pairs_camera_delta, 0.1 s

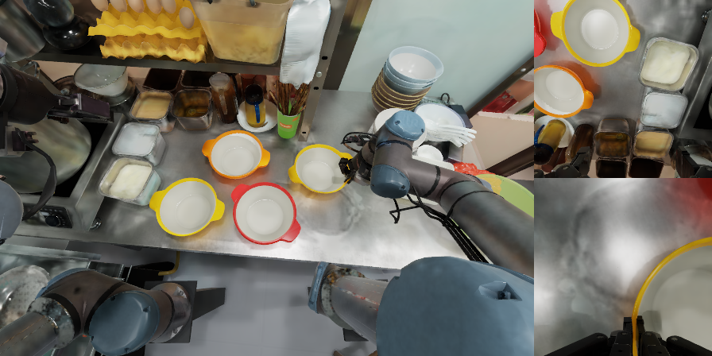R 288 3 763, -8 39 92, -87 -48 13, 6. L -363 -124 440, 0 -5 100, -100 1 0, 87. Camera 769, 0 -44 -90

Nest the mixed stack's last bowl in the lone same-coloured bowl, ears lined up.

R: position x=+1 y=-10 z=-23 rotation rx=+4.1 ry=-6.4 rz=+3.1 grip=-6 | L: grip=+1
